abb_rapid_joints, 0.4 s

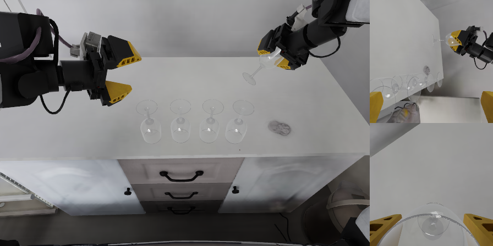R joints -6 115 91 -32 -21 20, 511 -267 168, 56 32 -77, -18 -86 -48, 56. L joints -7 85 45 11 50 -51, 363 109 220, 46 -83 -32, -8 -40 91, 93. Camera -13 -2 505, 63 -2 -77, -2 -100 1
T_ROB_R: MoveAbsJ [-5.5,114.5,90.6,-32.0,-21.2,20.3], vmax, fine, tool0;
T_ROB_R: g_MoveTo 56.5;
T_ROB_L: MoveAbsJ [-6.6,85.3,44.5,11.4,50.4,-51.5], vmax, fine, tool0;
T_ROB_L: g_MoveTo 92.8;

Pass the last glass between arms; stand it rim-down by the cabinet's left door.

T_ROB_R: MoveAbsJ [4.6,98.5,64.7,-2.4,-39.2,55.3], vmax, fine, tool0;
T_ROB_R: g_MoveTo 50.2;
T_ROB_L: MoveAbsJ [-4.5,86.1,37.5,36.9,53.0,-78.5], vmax, fine, tool0;
T_ROB_L: g_MoveTo 93.7;
